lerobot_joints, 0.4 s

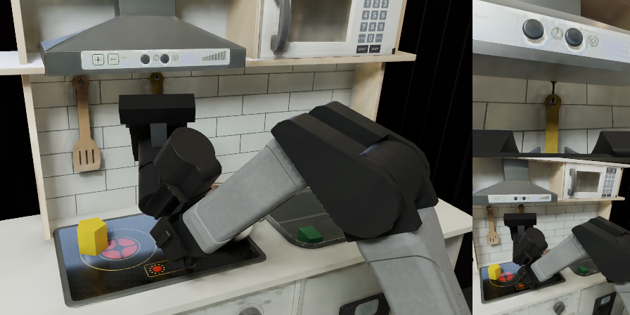R joints 28 122 75 83 37 -25, 546 155 159, 85 -23 47, -27 -96 2, 29. Camera -120 346 378, 83 -41 -38, -43 -90 5
{"j1.pos": 27.7, "j2.pos": 122.1, "j3.pos": 74.8, "j4.pos": 83.3, "j5.pos": 36.9, "j6.pos": -25.0, "grip.pos": 40}

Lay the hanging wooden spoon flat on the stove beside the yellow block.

{"j1.pos": 27.1, "j2.pos": 123.1, "j3.pos": 76.6, "j4.pos": 82.1, "j5.pos": 36.6, "j6.pos": -23.4, "grip.pos": 42}
